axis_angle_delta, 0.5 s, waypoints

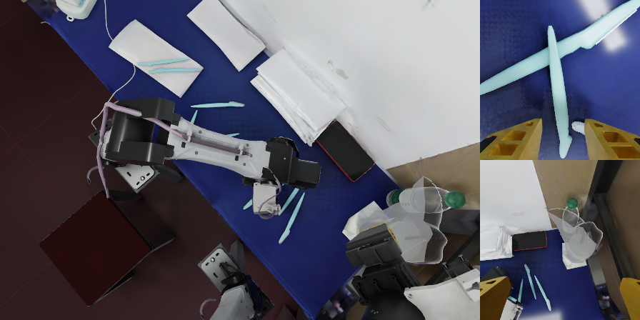R 254 -295 403, 70 -12 -70, -17 -99 0, 94. L 236 -60 25, -4 5 -100, -79 61 6, 35. Camera 146 -80 812, 10 10 -99, 74 -67 0

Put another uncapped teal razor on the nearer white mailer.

right rotation: 0.23 0.96 0.17 0.1
left position: 0.0 -0.3 -1.7; rotation: -0.54 -0.36 0.76 2.9; gripper: 3.5
